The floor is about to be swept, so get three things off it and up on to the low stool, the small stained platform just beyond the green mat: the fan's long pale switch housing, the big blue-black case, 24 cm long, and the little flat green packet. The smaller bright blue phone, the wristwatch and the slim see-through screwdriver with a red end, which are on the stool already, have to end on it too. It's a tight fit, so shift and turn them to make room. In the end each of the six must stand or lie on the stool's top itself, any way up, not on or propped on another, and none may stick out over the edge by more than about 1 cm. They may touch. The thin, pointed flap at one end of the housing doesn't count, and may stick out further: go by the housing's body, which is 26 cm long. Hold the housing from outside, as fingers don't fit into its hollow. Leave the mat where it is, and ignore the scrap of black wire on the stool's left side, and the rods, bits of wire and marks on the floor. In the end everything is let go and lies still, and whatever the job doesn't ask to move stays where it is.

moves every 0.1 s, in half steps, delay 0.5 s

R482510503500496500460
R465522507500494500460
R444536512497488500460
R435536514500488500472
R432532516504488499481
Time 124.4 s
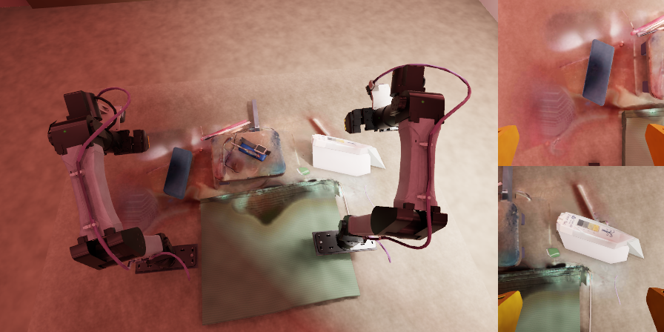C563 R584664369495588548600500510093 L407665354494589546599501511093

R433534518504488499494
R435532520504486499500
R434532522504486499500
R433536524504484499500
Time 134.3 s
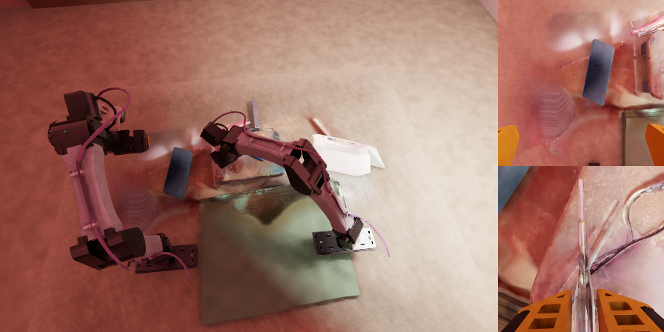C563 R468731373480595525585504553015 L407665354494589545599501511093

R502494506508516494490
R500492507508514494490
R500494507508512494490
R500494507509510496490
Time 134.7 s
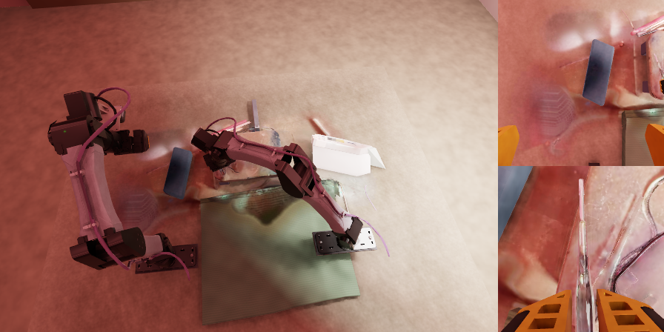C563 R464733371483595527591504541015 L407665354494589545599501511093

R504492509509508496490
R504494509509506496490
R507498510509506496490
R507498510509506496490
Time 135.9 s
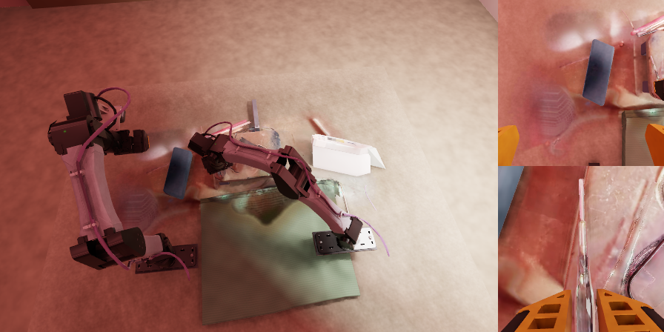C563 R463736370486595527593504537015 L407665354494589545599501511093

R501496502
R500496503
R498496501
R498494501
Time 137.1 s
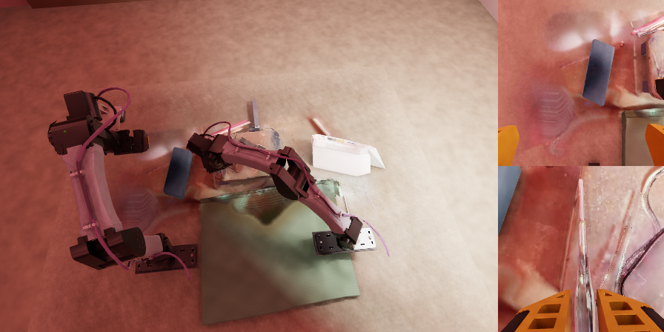C563 R463735372489594532594500534015 L407665354494589545599501511093

R498504501
R500508500
R499506498
R499506498
R502506499498500501520
R502508499498500501520
R502506499498498501517
R500508497
R500508497
R499504496
R496480498
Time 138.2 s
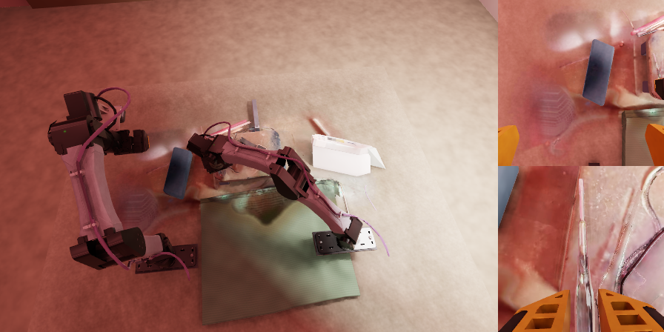C563 R464735371489594532594499534033 L407665354494589545599501511093

R496458498
R500436503
R502416506
R518418514501490502500
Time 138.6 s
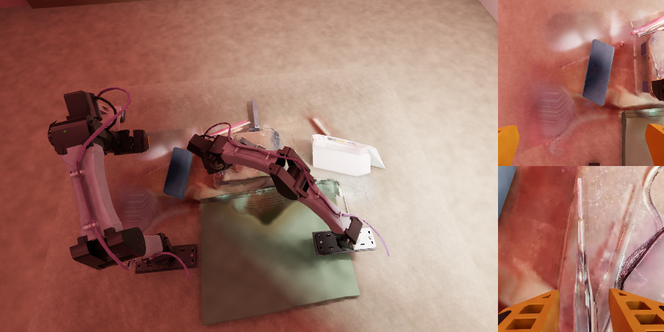C563 R464737371490594531594499534033 L407665354494589545599501511093

R536426521501482502500
R558436534503468500500
R569434545506458505500
R560438552508450511537
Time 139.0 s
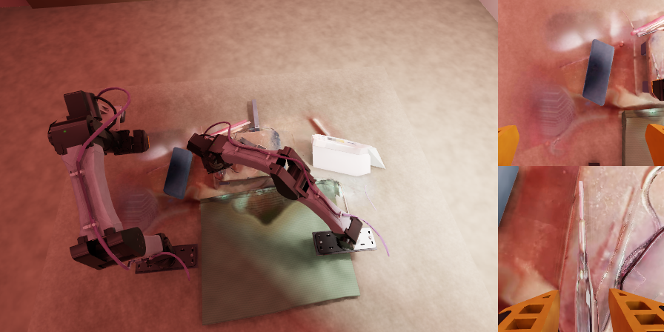C563 R463733372489594532594500534033 L407665354494589545599501511093

R545444553510444517537
R533452550512440519520
R529460545512438519500
R527460545512440519500
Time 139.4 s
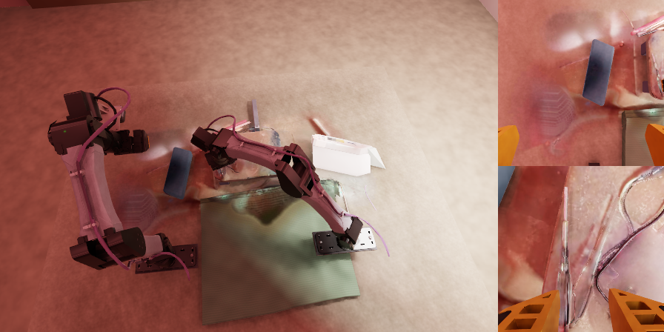C563 R472731374490596528590496544033 L407665354494589545599501511093

R523456540512444519500
R510452530512456519500
R505450524510464517500
R502450519510468517500
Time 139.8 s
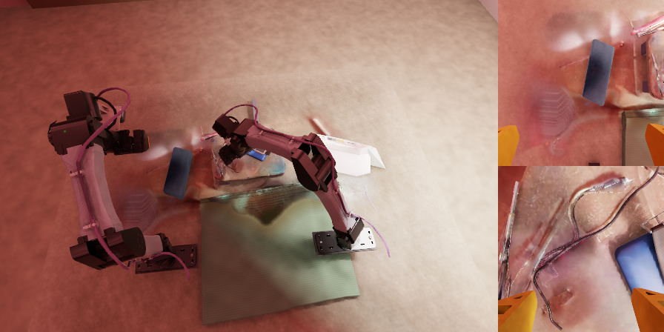C563 R484730382482595525577498564070 L407665354494589545599501511093

R500452517509472516500
R505454516508478514500
R505454516508482514500
R504456515508484514500
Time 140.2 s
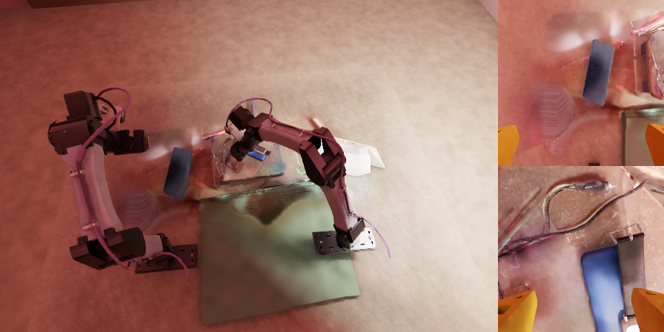C563 R490731387474594521563500578070 L407665354494589545599501511093

R500454510507488512500
R500452513507488512500
R501452512507488512500
R501452512507490512500
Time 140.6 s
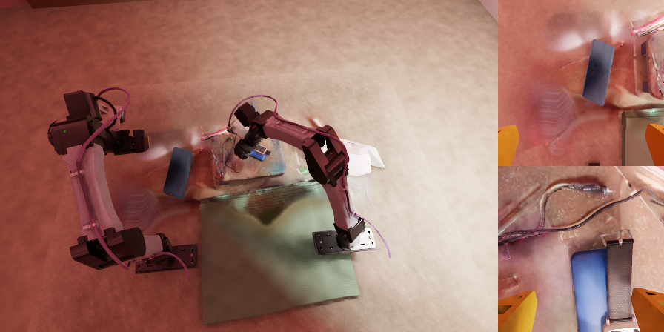C563 R492731389470594519555501583070 L407665354494589545599501511093

R498452511507492512500
R495454506507494512500
R492454503507496512500
R491454504507496512500
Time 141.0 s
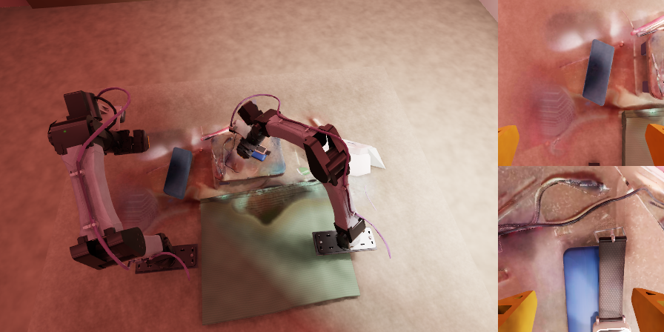C563 R493731390469593517551501586070 L407665354494589545599501511093

R491452504507496512500
R490456507506498511500
R495470506505500506500
R498490504
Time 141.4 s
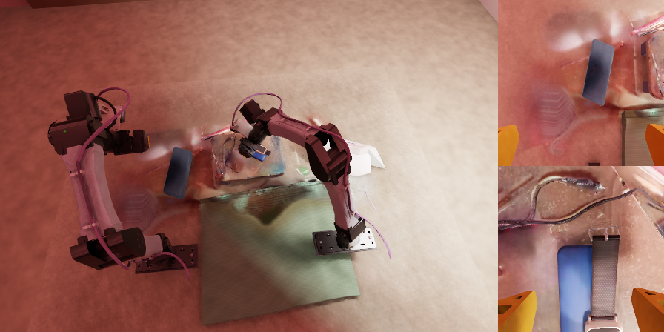C563 R494731390468593517550501587070 L407665354494589545599501511093

hold
hold
hold
hold
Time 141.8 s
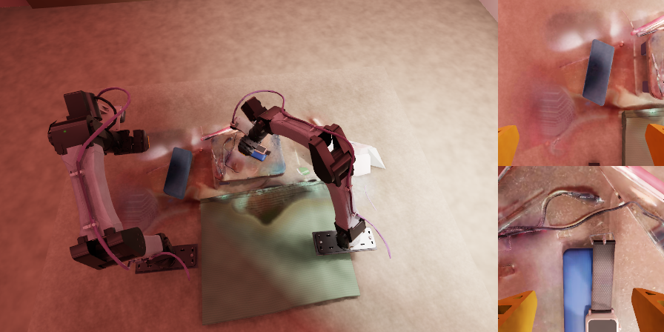C563 R493725391464591519548501587070 L407665354494589545599501511093

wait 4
R500516503
R499530506
R501542504
R503554500
R509558496495502496500
R510564493494502495500
R510566493494502495500
R510564493492502493500
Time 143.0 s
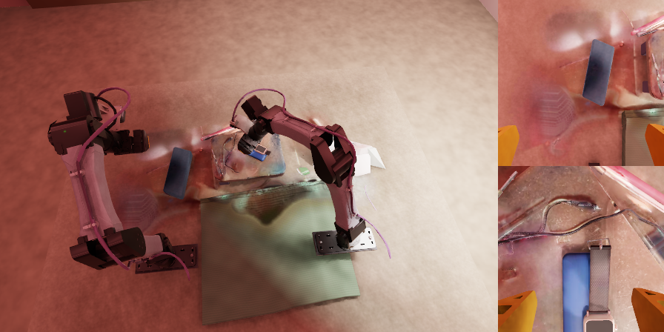C563 R492724392462590521548500587070 L407665354494589545599501511093

R510564490491502494500
R510564490491502494500
R512560489492500493500
R512562489492500493500
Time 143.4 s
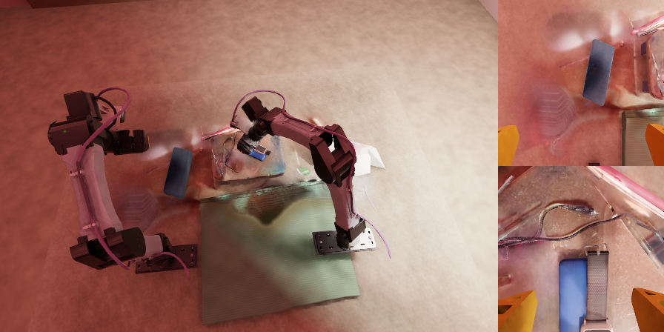C563 R492727393461589523549499587070 L407665354494589545599501511093

R512562489491500494500
R512558489491502494500
R510554487490502493500
R512550486490500493500
